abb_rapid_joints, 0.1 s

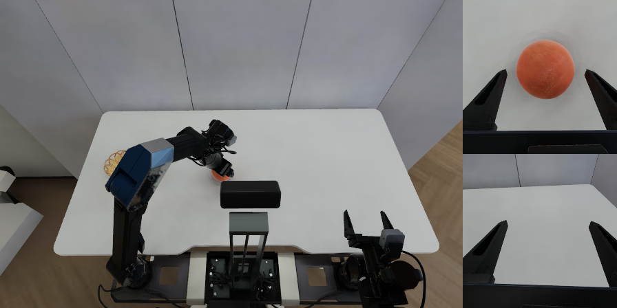R joints 0 1 -1 1 -1 3, 120 -332 137, 100 -1 -1, -1 -100 -4, 97. L joints -39 116 -83 36 -1 -1, 316 75 66, 27 -22 -94, -63 -78 0, 97. Camera -152 24 830, 57 2 -82, 1 -100 -1
T_ROB_R: MoveAbsJ [0.3,1.1,-1.1,1.4,-0.5,2.9], vmax, fine, tool0;
T_ROB_R: g_MoveTo 97.2;
T_ROB_L: MoveAbsJ [-39.3,115.9,-83.2,35.9,-0.5,-0.6], vmax, fine, tool0;
T_ROB_L: g_MoveTo 97.2;

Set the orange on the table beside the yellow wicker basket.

T_ROB_L: MoveAbsJ [-39.5,118.6,-80.7,31.5,-0.2,-0.8], vmax, fine, tool0;
